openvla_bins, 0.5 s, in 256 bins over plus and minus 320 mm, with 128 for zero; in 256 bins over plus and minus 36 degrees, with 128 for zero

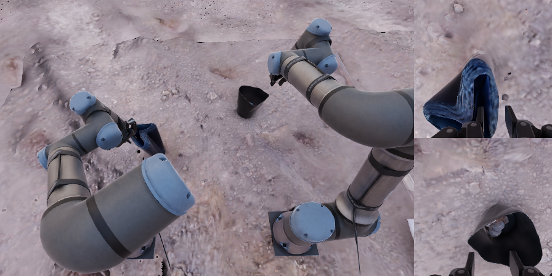R 320 -252 1067, -23 41 88, -96 8 -28, 42. L -323 3 989, 19 36 91, -73 67 -12, 28. Camera 1046, -2 -52 -86

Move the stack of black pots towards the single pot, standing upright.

128 128 128 128 128 128 122 129 131 138 128 128 128 82
